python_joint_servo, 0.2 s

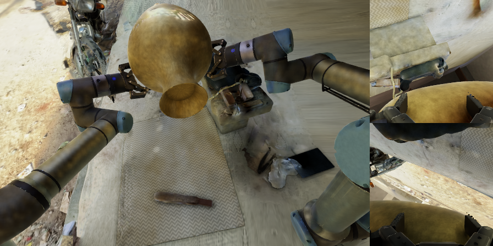R joints 86 -82 104 -163 -37 -65, 629 -165 422, 50 77 -38, -82 29 -50, 88. L joints 59 -65 87 -176 -128 44, 651 52 414, 31 -89 -34, 89 14 43, 87. Camera -9 -1 925, 60 -4 -80, -25 -96 -14
right.servo_j([1.504, -1.432, 1.811, -2.837, -0.639, -1.142])
right.gripper.move(0.088)
left.servo_j([1.030, -1.140, 1.510, -3.067, -2.229, 0.776])
left.gripper.move(0.087)

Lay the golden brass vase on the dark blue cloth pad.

right.servo_j([1.493, -1.433, 1.802, -2.824, -0.626, -1.169])
right.gripper.move(0.087)
left.servo_j([1.020, -1.132, 1.492, -3.069, -2.226, 0.773])
